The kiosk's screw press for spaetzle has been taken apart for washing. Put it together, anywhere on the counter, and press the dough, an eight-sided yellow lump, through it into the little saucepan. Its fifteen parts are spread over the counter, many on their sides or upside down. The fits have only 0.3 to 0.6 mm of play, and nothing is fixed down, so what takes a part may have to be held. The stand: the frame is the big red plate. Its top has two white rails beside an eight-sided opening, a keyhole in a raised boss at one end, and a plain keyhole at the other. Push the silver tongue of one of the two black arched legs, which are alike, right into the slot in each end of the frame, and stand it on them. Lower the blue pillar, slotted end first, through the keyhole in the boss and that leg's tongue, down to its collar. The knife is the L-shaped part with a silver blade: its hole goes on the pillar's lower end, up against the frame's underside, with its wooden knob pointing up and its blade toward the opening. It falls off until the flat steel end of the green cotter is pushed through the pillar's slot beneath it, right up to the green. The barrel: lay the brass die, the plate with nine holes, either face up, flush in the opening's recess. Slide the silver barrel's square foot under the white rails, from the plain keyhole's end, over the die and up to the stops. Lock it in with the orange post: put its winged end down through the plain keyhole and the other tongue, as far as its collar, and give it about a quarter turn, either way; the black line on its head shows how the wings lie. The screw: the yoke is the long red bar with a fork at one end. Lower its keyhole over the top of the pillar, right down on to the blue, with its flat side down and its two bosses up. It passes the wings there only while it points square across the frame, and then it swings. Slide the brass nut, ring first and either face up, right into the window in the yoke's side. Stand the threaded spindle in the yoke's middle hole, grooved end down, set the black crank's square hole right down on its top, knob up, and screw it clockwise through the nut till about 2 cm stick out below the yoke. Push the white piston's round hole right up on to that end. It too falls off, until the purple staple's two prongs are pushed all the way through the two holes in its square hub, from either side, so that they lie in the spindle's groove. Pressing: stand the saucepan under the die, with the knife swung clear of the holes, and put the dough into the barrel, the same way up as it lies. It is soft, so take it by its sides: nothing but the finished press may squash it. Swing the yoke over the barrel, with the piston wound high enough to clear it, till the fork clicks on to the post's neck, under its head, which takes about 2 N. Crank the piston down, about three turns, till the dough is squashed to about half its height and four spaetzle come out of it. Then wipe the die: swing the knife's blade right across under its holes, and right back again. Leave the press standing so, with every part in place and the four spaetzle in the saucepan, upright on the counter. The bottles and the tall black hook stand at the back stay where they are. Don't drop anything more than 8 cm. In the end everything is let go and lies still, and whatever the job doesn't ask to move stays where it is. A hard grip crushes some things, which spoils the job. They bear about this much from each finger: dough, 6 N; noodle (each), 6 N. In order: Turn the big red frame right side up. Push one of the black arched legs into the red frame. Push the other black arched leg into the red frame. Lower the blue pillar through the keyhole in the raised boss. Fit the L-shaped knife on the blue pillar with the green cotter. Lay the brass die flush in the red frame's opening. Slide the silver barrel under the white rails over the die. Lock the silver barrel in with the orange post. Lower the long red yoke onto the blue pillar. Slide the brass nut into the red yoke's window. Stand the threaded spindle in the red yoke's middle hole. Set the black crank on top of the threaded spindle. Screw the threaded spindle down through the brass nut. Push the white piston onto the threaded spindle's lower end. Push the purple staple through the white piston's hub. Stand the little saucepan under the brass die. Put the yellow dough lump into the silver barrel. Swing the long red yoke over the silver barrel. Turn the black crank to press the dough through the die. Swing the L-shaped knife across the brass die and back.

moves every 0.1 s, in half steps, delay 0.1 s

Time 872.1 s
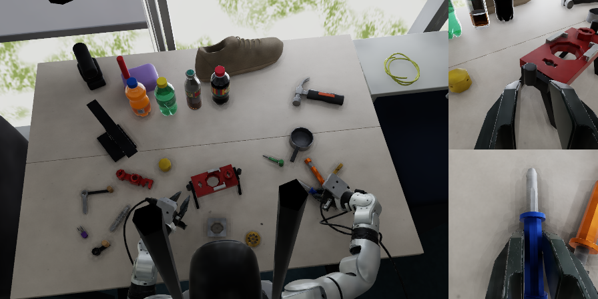C563 R565762343444570545562500578014e574717281 L469742337544525586589498455023e446738254

R502504498498500498488
R502504498
R502504498
hold
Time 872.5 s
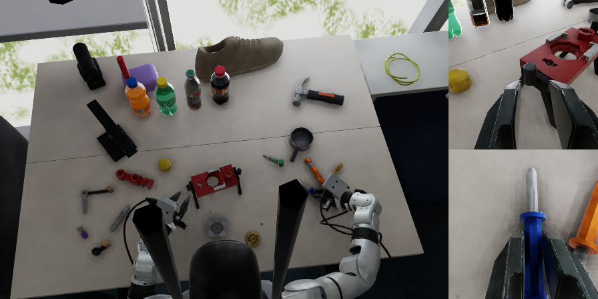C563 R565762344444570544562499579014e574717281 L469742337544525586589498455023e446738254

hold
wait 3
R500488500500498500490
R498472500502496498490
R484452505509480491490
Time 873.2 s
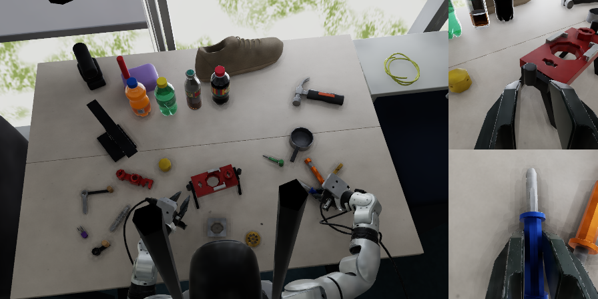C563 R565762343445571543562500579014e574716281 L469742337544525586589498455023e446738254

R469434514519464485490
R440426522530444478490
R422428520534432470490
R406432519539424465490
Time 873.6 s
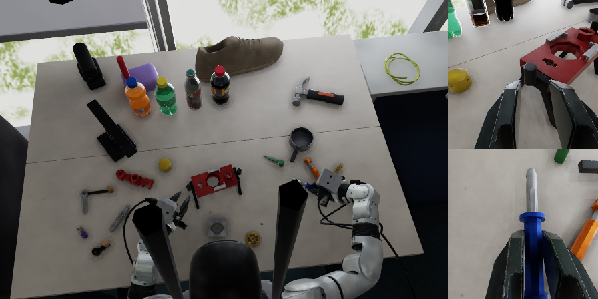C563 R555750346442573536532480593014e575713284 L469742337544525586589498455023e446738254

R403438515541422461490
R403442513543422459490
R401446509543422459490
R401450507543424459490
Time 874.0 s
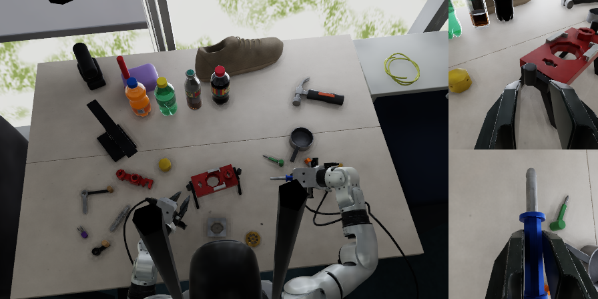C563 R541741349445578529488458590014e572710290 L469742337544525586589498455023e446738254

R403452505545426457490
R409456505545428455490
R412458503548430453490
R417460504550432452490e465462542
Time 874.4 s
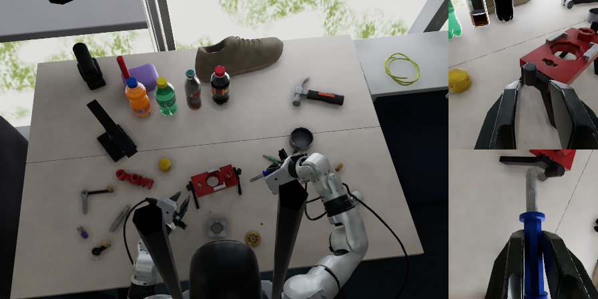C563 R523733351455584530437446556014e566705298 L469742337544525586589498455023e446738254

R421460504552434450490e463458539
R425464507552438450490
R427468507552440450490
R435472507556444448490
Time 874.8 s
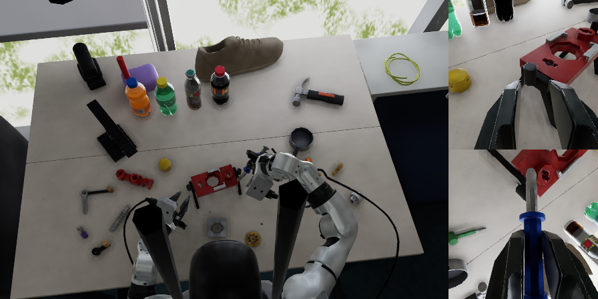C563 R512728352466585540411457517014e560700304 L469742337544525586589498455023e446738254

R439472510558448448490
R451482510558454450490
R459492509556458454490
R477504508543470465490
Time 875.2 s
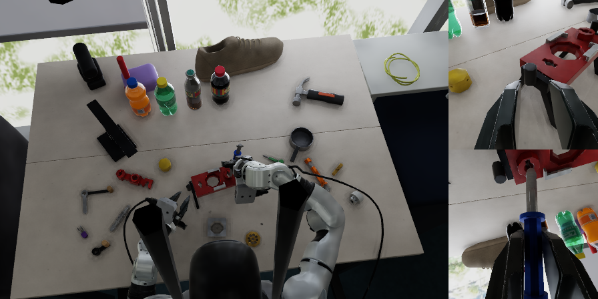C563 R503726354477578559403486481014e554698308 L469742337544525586589498455023e446738254

R486504505532478476490
R494500504517488489490
R494496502508494497490
R496492502
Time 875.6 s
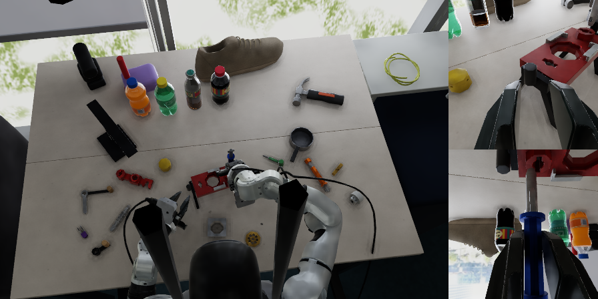C563 R502727354479572566404498471014e553699308 L469742337544525586589498455023e446738254

R496492502
R496492500
R496492500
R496492500
R498492502
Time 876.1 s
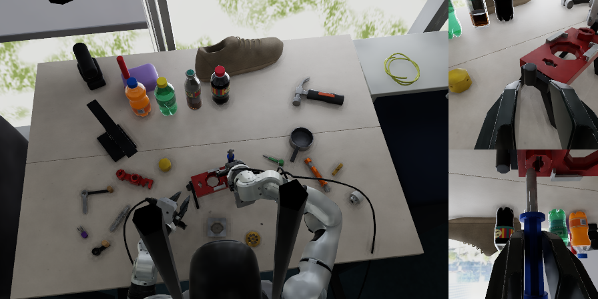C563 R502727354478572566405499470014e553699308 L469742337544525586589498455023e446738254

R498494502
R498494500
hold
hold
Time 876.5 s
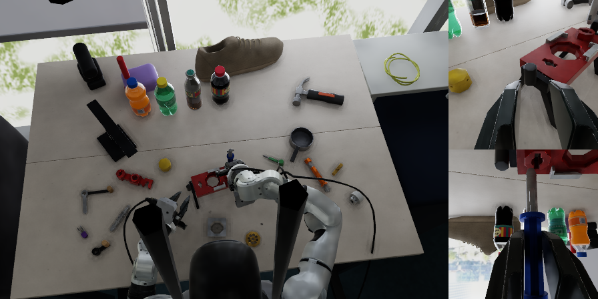C563 R502727355478571567405498470014e553699308 L469742337544525586589498455023e446738254

hold
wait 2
R494506498
R490512493502498500490
R492524495
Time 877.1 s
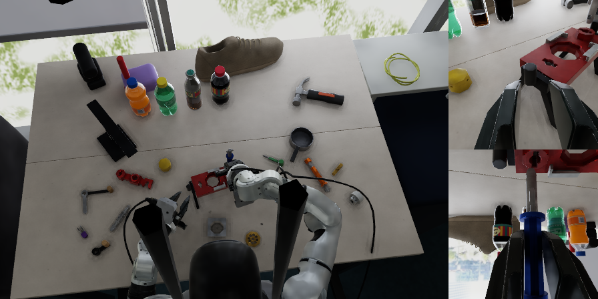C563 R500727354476571567405498469014e553699308 L469742337544525586589498455023e446738254

R500530500
R502526502
R502522500
R502522500
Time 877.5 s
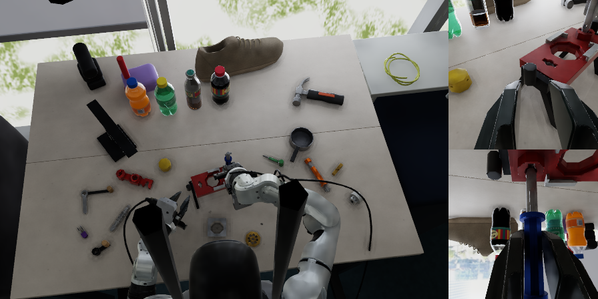C563 R500730354477570567405498469014e553702308 L469742337544525586589498455023e446738254

R502526500
R502522500
R502522500
R502522500
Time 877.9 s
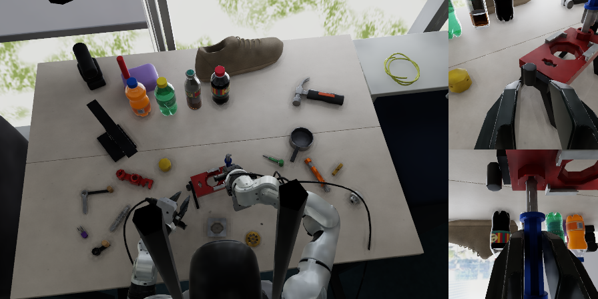C563 R500733354477570567405498469014e553703307 L469742337544525586589498455023e446738254

R502520500
R502512500
R502508500
R502508498
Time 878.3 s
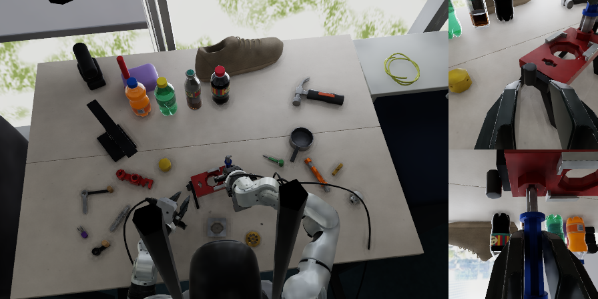C563 R500734354477570567405498469014e553704307 L469742337544525586589498455023e446738254

R502508498
R502508498
R500506500
hold
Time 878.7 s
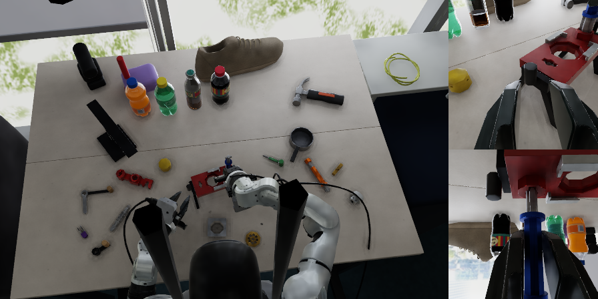C563 R500735354477570567405499469014e553704307 L469742337544525586589498455023e446738254

hold
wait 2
R500508500500498500490
R500516500
R500514502
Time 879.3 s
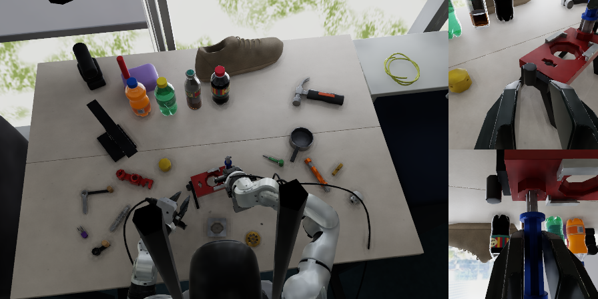C563 R500737354477571567405498468014e553705307 L469742337544525586589498455023e446738254

R500512502
R500512502
R500514500
R500514500
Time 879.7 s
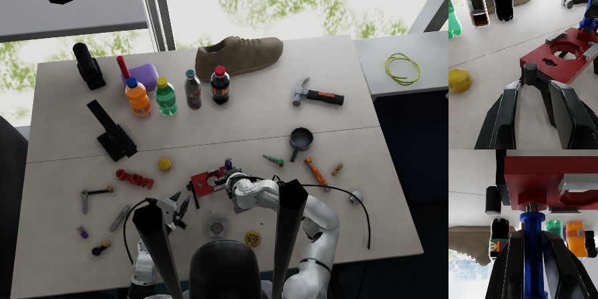C563 R500739354477571567405499468014e553706306 L469742337544525586589498455023e446738254

R500512502
R500508502
hold
hold
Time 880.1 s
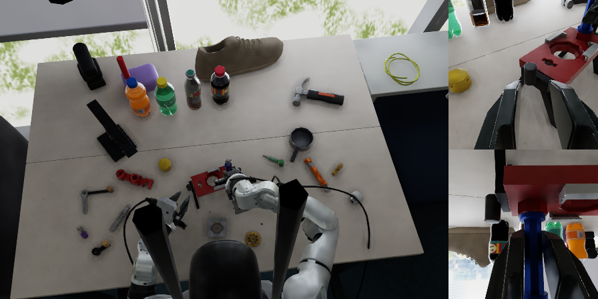C563 R500740354476570567405498468014e553707306 L469742337544525586589498455023e446738254

hold
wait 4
R500502498500498500514 L486510505490494503500
R500502498500498500512 L469520510481490509500
R500502498500498500509 L435524513471484512500
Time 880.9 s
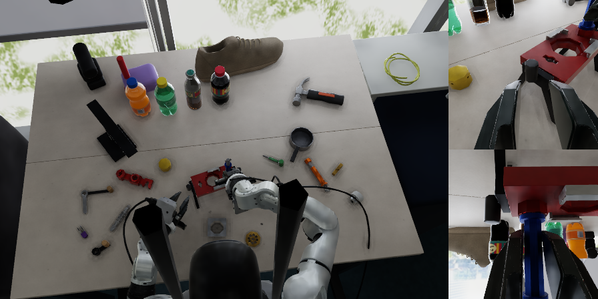C563 R500742354476571566405498468024e553707306 L466744338540533586591498458023e444737256

R500492502 L409526513467480512500
R502482494 L373526511461470511508
R505470484 L351524509459464511508
R506462476 L337514506461458509508
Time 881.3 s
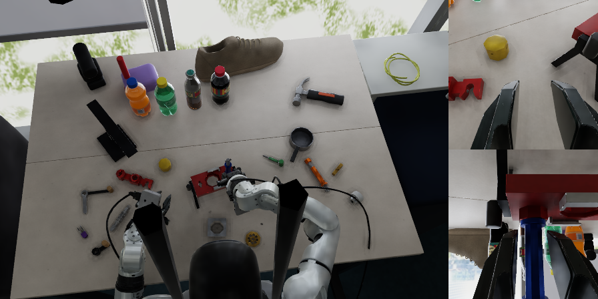C563 R501740353476570567405499468024e554707306 L448748340525551582596499472030e438733262

R504458470 L335510504464456505500
R510456467495512516500 L352508501470456502500
R517454465492524529500 L363508502476458498500
R526464474486542553500 L393514504482462497500
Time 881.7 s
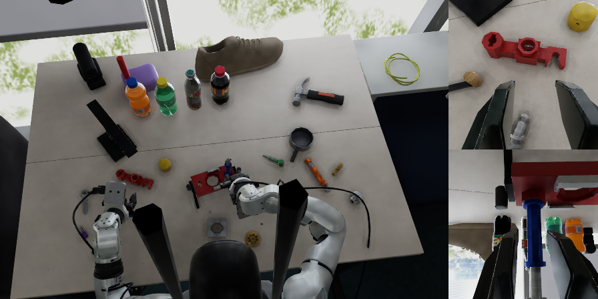C563 R504733348476570568404493473024e558707303 L424749340505566575600499495033e432727268

R535474483483552567500 L407518509486466499500
R542486495483560573500 L441520514492476499500
R544484505484562575500 L459522513494482502500
R545492511484564575500 L479514510498490502500
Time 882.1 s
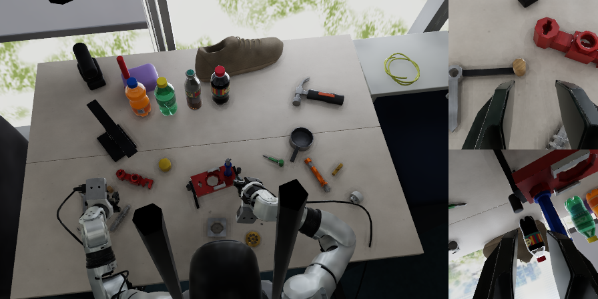C563 R511733345473568568411455509024e564714296 L413753342495571570599497510033e431724273

R547494516484564575500 L489504507
R547500519486564575500 L492496503
R549502522486564575500 L494492506
R551508522487564573500e493542461 L494492506
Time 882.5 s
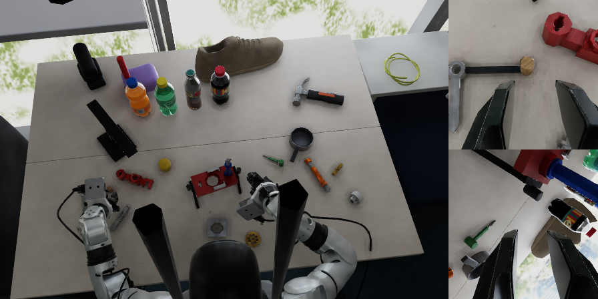C563 R519735348471564571449427545024e565723288 L412754342494572569599497512033e431724274

R554508524487564573500e486538467 L496492506
R553516522483562573500 L496494504
R551522520480562575500 L498496502
R553524522481564573500
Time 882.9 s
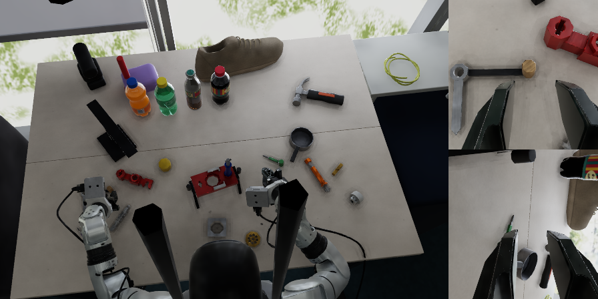C563 R527737352473559576504422562024e561730283 L411754343493572569599498512033e431724274

R553528522481564573500
R551532522481562573500
R549536522481562573500
R544540525479562571500
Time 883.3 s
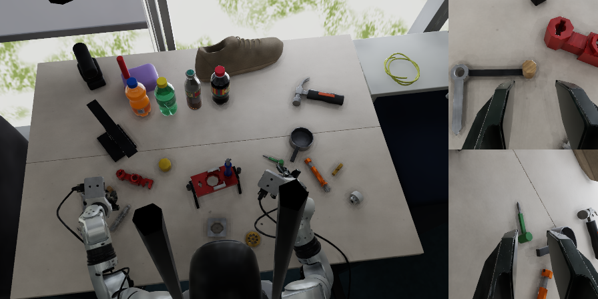C563 R536742356479557580559443557024e553735282 L411754343493572569599498512033e431724274

R542542527479560571500
R530544530481552563500
R520546530484546555500
R506538525489530537500
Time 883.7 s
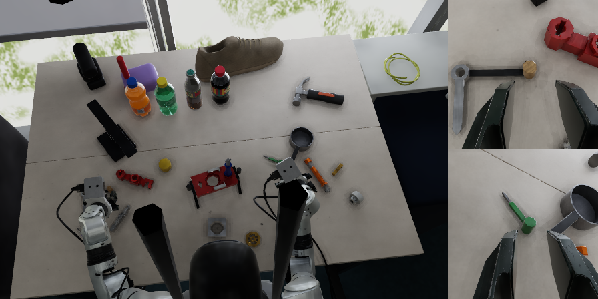C563 R543749362485558580592478534024e544737285 L411753343493572570599498512033e431724274

R497530518492518523500
R491514509497506510500
R483500507
R484492505504494500500
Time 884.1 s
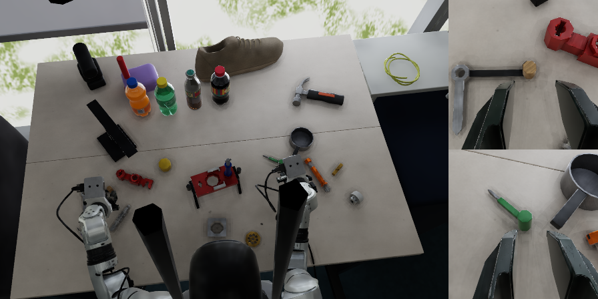C563 R545754363487561578597489524024e540736287 L411753343493571570599498512033e431724274

R482490505504494500500
R480490505504494500500
R486492503
R488494503
